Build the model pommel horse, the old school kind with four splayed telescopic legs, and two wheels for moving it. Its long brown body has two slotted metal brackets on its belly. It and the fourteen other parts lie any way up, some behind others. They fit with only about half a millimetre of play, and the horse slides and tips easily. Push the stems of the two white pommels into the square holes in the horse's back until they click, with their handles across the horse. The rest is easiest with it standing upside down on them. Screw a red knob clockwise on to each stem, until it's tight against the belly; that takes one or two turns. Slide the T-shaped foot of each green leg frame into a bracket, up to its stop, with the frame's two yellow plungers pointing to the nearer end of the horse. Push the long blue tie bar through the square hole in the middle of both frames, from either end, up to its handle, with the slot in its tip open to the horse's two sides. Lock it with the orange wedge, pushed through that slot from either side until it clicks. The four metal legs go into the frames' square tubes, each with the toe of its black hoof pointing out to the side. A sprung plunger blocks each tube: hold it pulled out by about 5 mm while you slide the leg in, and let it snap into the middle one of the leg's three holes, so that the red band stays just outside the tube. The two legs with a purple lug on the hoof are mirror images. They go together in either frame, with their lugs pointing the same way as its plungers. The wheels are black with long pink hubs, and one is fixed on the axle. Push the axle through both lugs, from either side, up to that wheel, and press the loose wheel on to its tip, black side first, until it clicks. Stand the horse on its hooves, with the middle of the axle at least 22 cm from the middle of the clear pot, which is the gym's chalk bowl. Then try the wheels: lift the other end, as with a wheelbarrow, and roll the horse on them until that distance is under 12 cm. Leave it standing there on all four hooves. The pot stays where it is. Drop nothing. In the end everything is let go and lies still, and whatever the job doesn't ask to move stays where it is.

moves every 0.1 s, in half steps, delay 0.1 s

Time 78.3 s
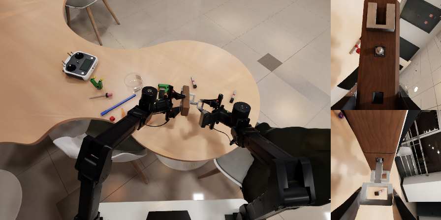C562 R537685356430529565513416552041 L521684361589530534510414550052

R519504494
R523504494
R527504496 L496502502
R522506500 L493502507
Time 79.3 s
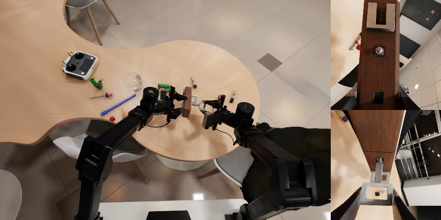C562 R539684354427528562512416552041 L523684359590530531511414550052

R514506505 L489502512499494502490
R511504505 L489502512
R509502504 L493500510
L496498509
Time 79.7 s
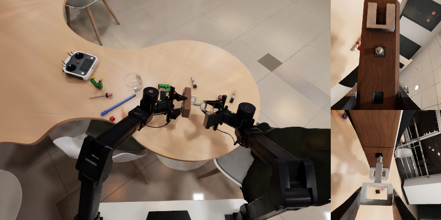C562 R541685355429529564513416552041 L523685359590531531512415551052

L498498506
L499496504
L498496503
hold
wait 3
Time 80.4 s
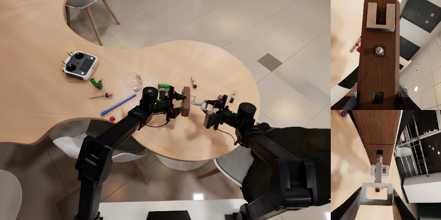C562 R541685355429529564513416553041 L522684360589531532511415551052

hold
R496502499
R493502500497498501490
R492502502
R493500503
R496500502
